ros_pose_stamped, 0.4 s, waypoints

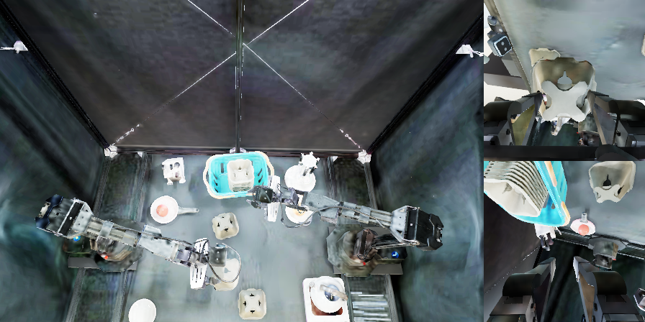R 134 -46 250, 25 79 -56, -96 11 -27, 23. L -110 57 192, -15 -57 -81, 98 -2 -17, 57. Camera -223 -3 1254, 44 -1 -90, 2 -100 2
right_pose: {position: {x: 0.1337, y: -0.0461, z: 0.2498}, orientation: {x: -0.632, y: 0.616, z: 0.211, w: 0.420}}
right_gripper: {position: 0.0229}
left_pose: {position: {x: -0.1097, y: 0.0569, z: 0.1923}, orientation: {x: 0.659, y: 0.684, z: -0.272, w: 0.152}}
left_gripper: {position: 0.0568}

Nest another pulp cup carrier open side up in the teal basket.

right_pose: {position: {x: 0.0517, y: -0.0506, z: 0.2472}, orientation: {x: -0.551, y: 0.555, z: 0.387, w: 0.488}}
right_gripper: {position: 0.0223}
left_pose: {position: {x: -0.0398, y: 0.0600, z: 0.2327}, orientation: {x: 0.574, y: 0.584, z: -0.446, w: 0.361}}
left_gripper: {position: 0.0210}
